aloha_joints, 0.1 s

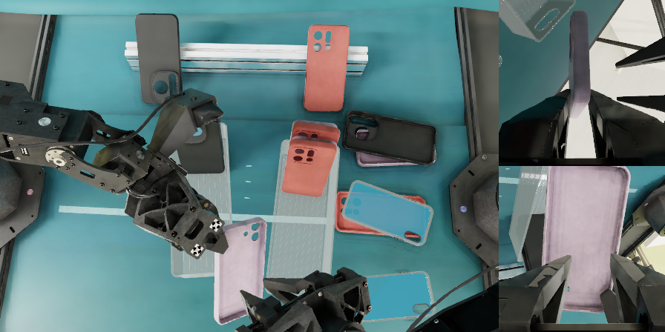R joints 35 4 3 -37 67 -68, -159 -35 244, 29 57 -77, -45 79 42, 28. L joints -4 -8 15 -25 43 -45, -94 22 256, -34 -61 -72, -47 -55 69, 12. Camera -158 -31 790, 28 3 -96, 4 -100 -2
[-0.070, -0.132, 0.266, -0.435, 0.758, -0.785, 0.17, 0.617, 0.066, 0.056, -0.650, 1.167, -1.181, 0.41]

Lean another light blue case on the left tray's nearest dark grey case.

[-0.051, -0.094, 0.230, -0.401, 0.765, -0.688, 0.00, 0.608, -0.029, 0.207, -0.547, 1.116, -1.295, 0.43]
